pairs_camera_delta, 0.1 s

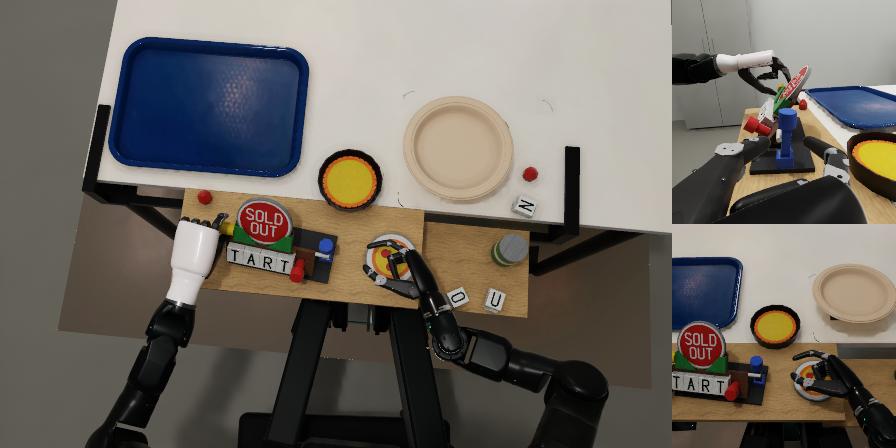R 62 66 1147, -97 -22 8, 24 -94 24, 32, tips 0 100 182, 1 145 181, -8 100 123, -30 101 120, -51 110 120. L -220 8 1176, 38 -38 84, 16 -87 -47, 38, tips 12 106 185, 12 157 185, 14 106 127, 37 110 123, 59 116 121. Camera 1233, 0 -22 -98

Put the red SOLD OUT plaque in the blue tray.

R: position x=+1 y=+0 z=-1 rotation rx=+0.1 ry=-0.3 rz=+0.2 grip=+5 index index_x=+0 index_y=-1 index_z=+0 ring ring_x=+0 ring_y=+0 ring_z=+0 | L: position x=-3 y=+0 z=-2 rotation rx=+0.3 ry=-0.1 rz=-0.1 grip=+7 thumb thumb_x=+0 thumb_y=+0 thumb_z=+0 ring ring_x=+0 ring_y=+0 ring_z=+0
